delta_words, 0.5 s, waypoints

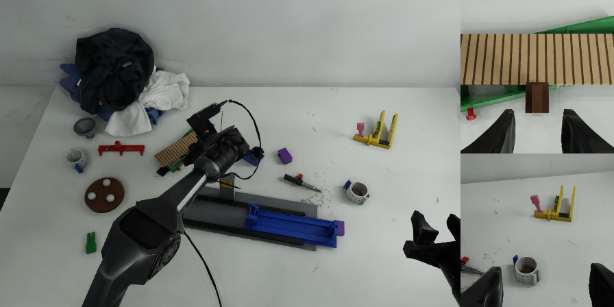R 348 511 218, 11 41 91, 99 -1 -11, 50. L -86 702 507, -40 76 50, 78 0 63, 28. Camera 774, 0 82 57, 100 0 0

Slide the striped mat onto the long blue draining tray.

R right 0 tipaway 0 open 1 L left 19 down 31 away 19 tipright 1 close 1
